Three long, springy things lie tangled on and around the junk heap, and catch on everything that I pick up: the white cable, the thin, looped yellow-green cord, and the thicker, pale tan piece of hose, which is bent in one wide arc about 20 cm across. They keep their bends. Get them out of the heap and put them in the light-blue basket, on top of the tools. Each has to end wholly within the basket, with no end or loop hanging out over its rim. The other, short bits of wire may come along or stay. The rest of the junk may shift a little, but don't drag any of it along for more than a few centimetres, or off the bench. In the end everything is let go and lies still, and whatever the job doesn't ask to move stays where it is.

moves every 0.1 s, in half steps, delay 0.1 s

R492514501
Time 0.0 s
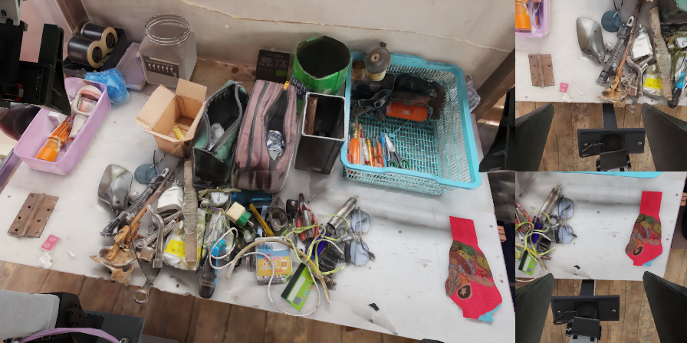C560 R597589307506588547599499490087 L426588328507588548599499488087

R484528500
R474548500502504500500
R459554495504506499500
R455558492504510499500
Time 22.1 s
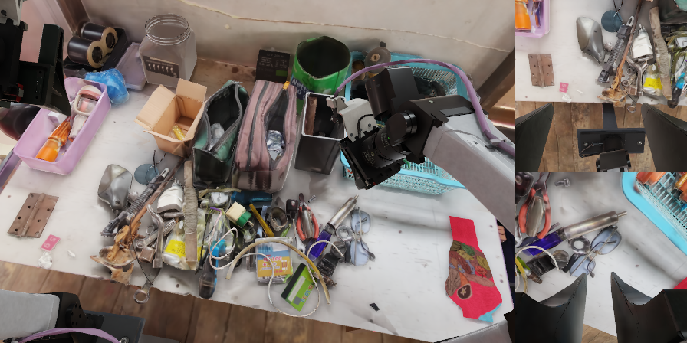C560 R558638324491596528584492554023 L426588328507588548599499489087

R442524431492472499500
R443528433492472499500
R443532433492472499500
R443534437492472501500
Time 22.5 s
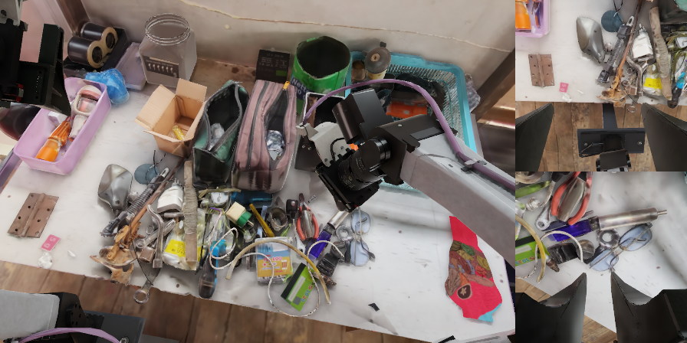C560 R548642314488597521574495567023 L426588328507588548599499489087

R445540439492472501500
R452540446492476501500
R459536451492478501500
R468534460494482499500
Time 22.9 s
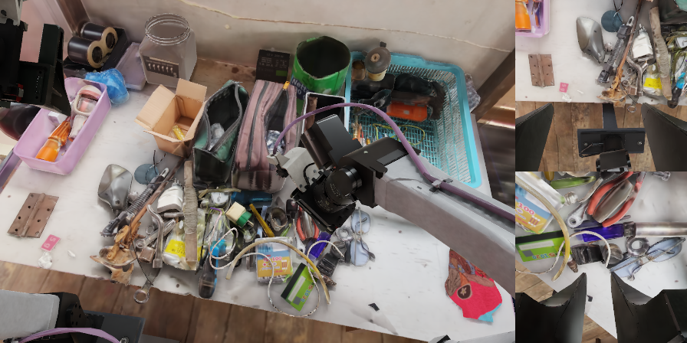C560 R539648305485598515564498577023 L426588328507588548599499489087

R480528470494488499500
R487530476494492499500
R491534479496494497500
R491538477494494497500
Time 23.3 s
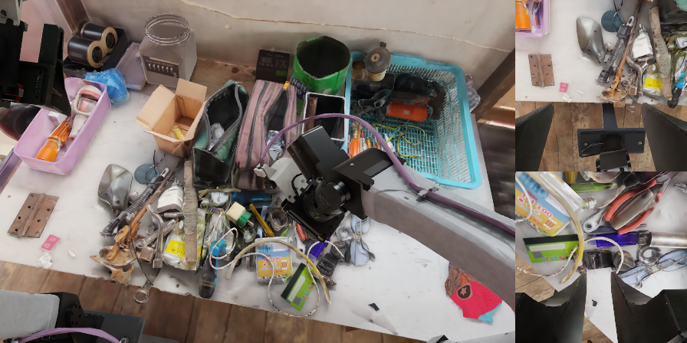C560 R535650303483597515560498580023 L426588328507588548599499489087

R495538476493496495500
R495536480493498495500
R495534480493498495500
R497534480494498497500
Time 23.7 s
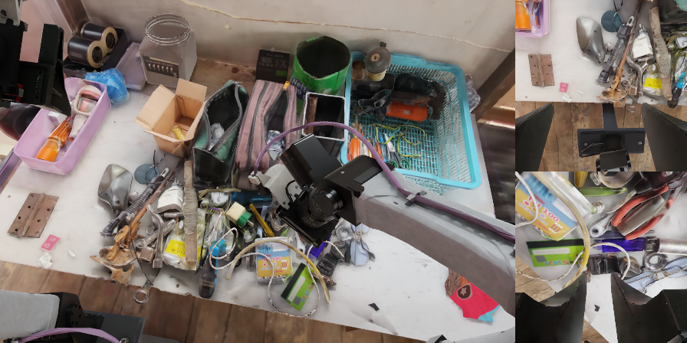C560 R533653302483598514559499581023 L426588328507588548599499489087

R499534480494498497500
R502528482493498495500
R502524484493498495500
R502520486496500497500
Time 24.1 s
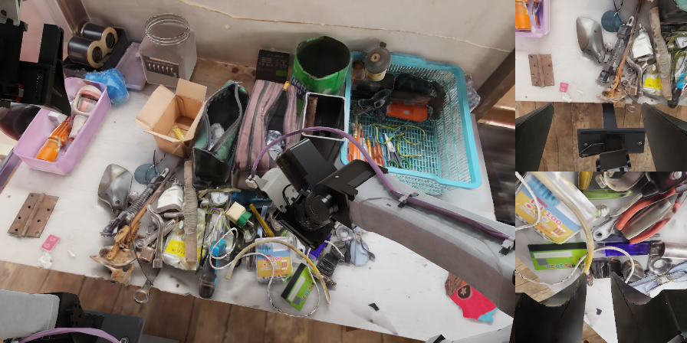C560 R533655301484598513558499581023 L426588328507588548599499489087

R504518485
R504518485
R504518485496498497500
R503512492
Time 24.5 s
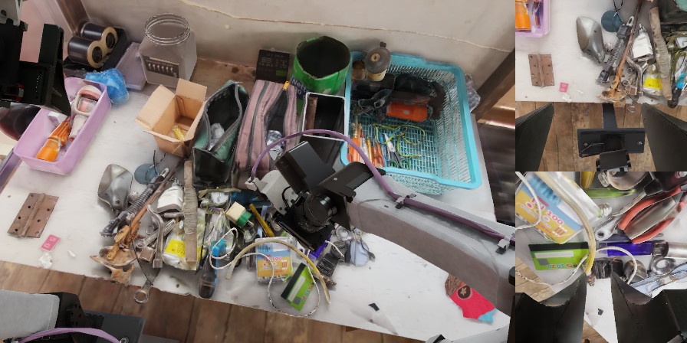C560 R533656300484598512558499581023 L426588328507588548599499489087

R501510496
R502506498
R502504498
hold
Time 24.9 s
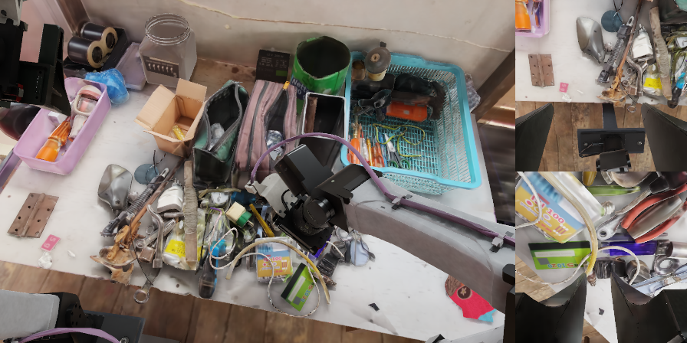C560 R533657299485598511558500581023 L426588328507588548599499489087

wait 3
R498520498
R495538495
R497552490
R499552490
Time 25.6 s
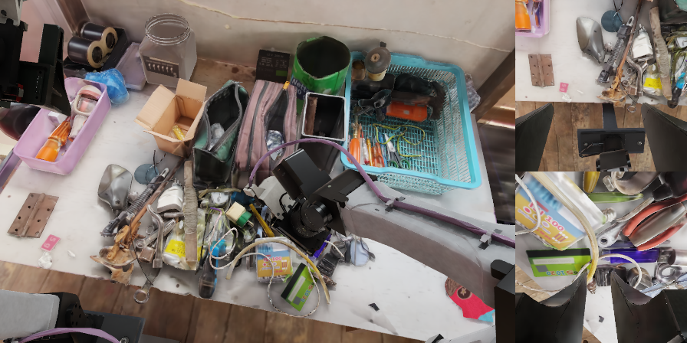C560 R532662299484598512557500582023 L426588328507588548599499489087

R501534494497502496500
R501528496
R498526500
R500526500
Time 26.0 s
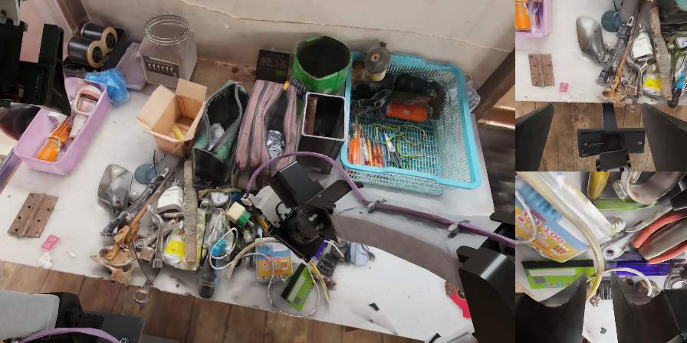C560 R531668299484598511557500582023 L426588328507588548599499489087

R502524500
R502514502
R502512502
R502514502
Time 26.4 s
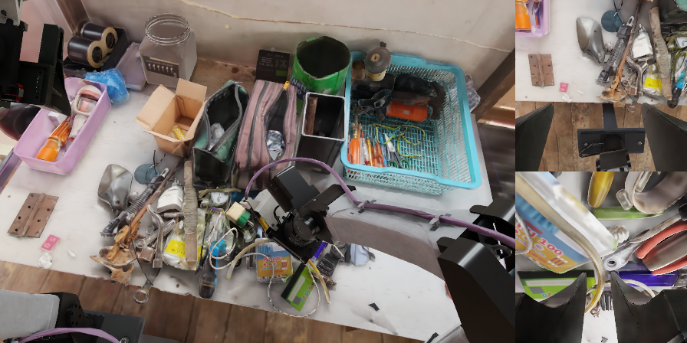C560 R531672298485598510557500582023 L426588328507588548599499489087

R502516502
R502518500
R502512500
R504506501
